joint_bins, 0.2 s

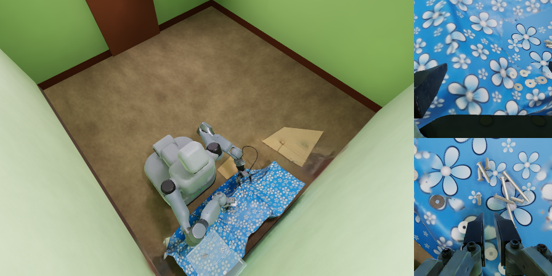R joints -146 -81 88 114 136 -14 49, 331 107 42, 24 25 -94, 73 -68 1, 12. L joints 121 -72 -71 -135 -26 29 34, 295 320 108, 77 -26 -59, -29 -96 4, 101. Camera 440 -253 1860, -36 31 -88, 66 76 0

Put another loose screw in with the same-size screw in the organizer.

120 129 134 127 125 124 135 29 128 128 128 128 128 128 128 255
